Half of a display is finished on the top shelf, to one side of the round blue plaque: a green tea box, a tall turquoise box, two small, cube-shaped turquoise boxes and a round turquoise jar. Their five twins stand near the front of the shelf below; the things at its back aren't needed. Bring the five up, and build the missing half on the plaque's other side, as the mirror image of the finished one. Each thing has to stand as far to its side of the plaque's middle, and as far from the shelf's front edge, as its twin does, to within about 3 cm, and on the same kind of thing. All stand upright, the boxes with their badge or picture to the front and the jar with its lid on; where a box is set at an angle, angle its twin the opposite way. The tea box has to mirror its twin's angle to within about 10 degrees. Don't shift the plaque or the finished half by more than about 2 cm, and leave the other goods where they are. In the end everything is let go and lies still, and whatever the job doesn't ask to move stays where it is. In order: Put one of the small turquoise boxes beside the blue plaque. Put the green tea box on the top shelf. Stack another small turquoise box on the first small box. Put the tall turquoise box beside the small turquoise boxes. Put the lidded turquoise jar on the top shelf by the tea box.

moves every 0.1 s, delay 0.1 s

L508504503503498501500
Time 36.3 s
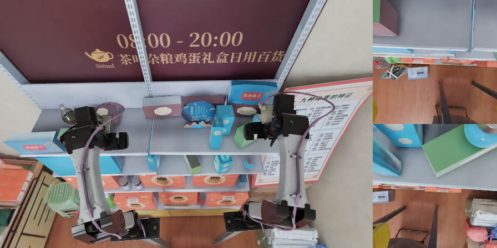C556 R570673352497589546600500506094 L422674345497589545600500506094

L516508506506496501500
L526514509509494501500
L530514512512492502500
L524510513512490502500
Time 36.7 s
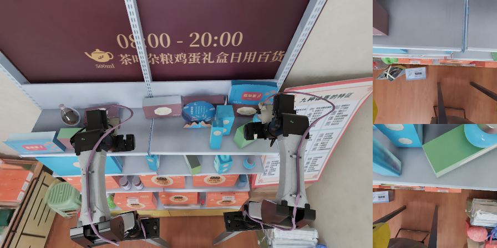C556 R570673352497589546600500506094 L429679346497589546600500506094

L523511515512490501500
L524512515512490500500
L529516513512491499500
L519508511510492499500
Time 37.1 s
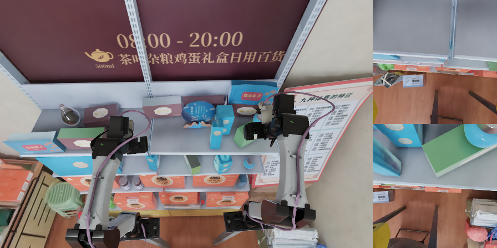C556 R570673352497589546600500506094 L440687348495586551600501509094

L518508509509494499500
L520510506508496499500
L529519502505499500500
L521513502504499500500
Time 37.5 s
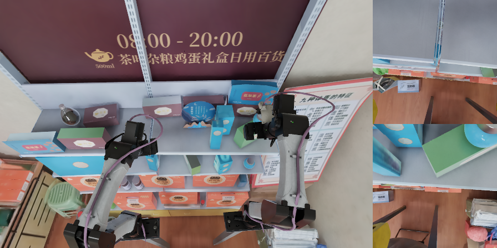C556 R570673352497589546600500506094 L448693349495584555600500509094

L520512503505498500500
L522516503505498500500
L529524501503500501500
L521518502503499501500
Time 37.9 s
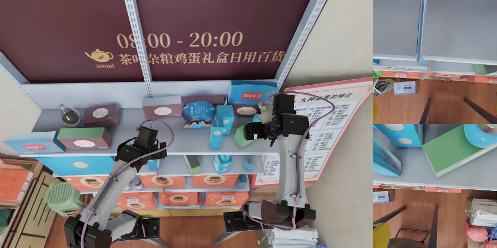C556 R570673352497589546600500506094 L457699348497583556600499506094

L521517506505497501500
L524518507507496501500
L531523506508496501500
L522517507507496500500
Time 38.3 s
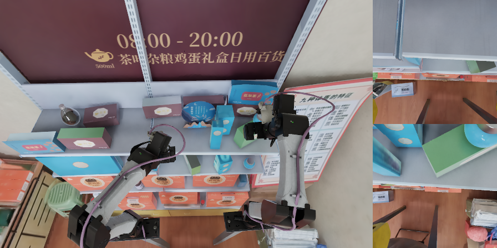C556 R570673352497589546600500506094 L466706348498582557600500503094

L521516508508494500500
L524515509510494499500
L530522507510495500500
L522518505508496500500
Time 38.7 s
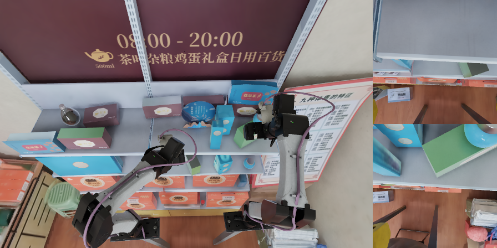C556 R570673352497589546600500506094 L476713349497580560600500504094

L521516507509495500500
L524515508510495499500
L530521506510496500500
L521518504508496500500
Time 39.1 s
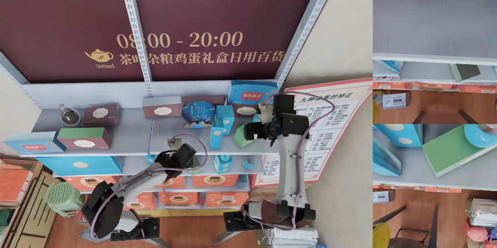C556 R570673352497589546600500506094 L485720349497577564600500504094

L520517505509495500500
L523516506511495500500
L530522505511496500500
L522516504509496500500
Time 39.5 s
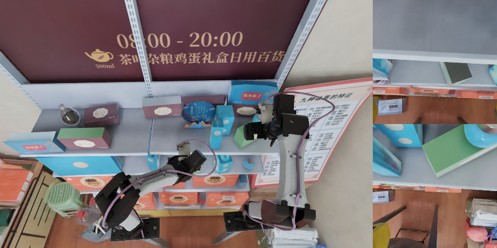C556 R570673352497589546600500506094 L493728349496574568600501505094

L523513507510496499500
L526511508512495498500
L534517507513496499500
L527511506511497499500
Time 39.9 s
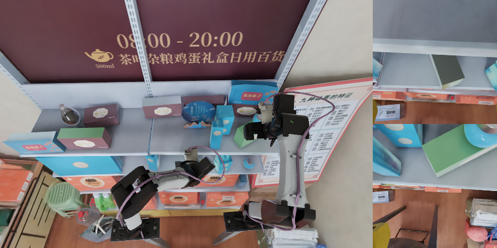C556 R570673352497589546600500506094 L501737349495570571600502505094

L526509508512496498500
L528509509513495497500
L534516509513496498500
L526513505511497499500
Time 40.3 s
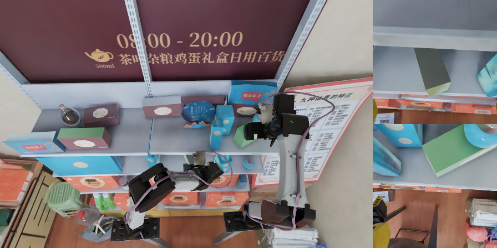C556 R570673352497589546600500506094 L511743350495565576600501506094

L524512505511496499500
L526512507513496499500
L533518507514496499500
L523514504511497500500
